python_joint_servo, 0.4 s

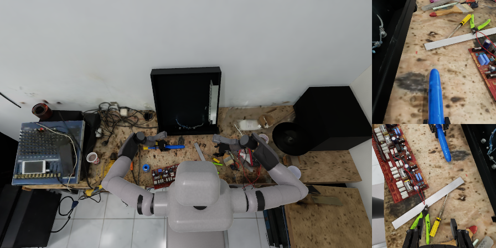R joints 21 66 -25 -123 25 50 58, 339 -137 191, 15 55 -82, 97 -26 0, 46. L joints -42 50 63 -69 -24 -1 -62, 441 183 27, 5 -69 -72, -100 -7 0, 29. Camera -112 46 1345, 49 0 -87, -2 -100 -2
right.servo_j([0.371, 1.155, -0.441, -2.147, 0.439, 0.867, 1.020])
right.gripper.move(0.046)
left.servo_j([-0.734, 0.871, 1.092, -1.208, -0.418, -0.018, -1.091])
left.gripper.move(0.029)

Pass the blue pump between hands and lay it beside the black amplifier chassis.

left.servo_j([-0.731, 0.857, 1.096, -1.187, -0.412, -0.028, -1.088])
left.gripper.move(0.000)
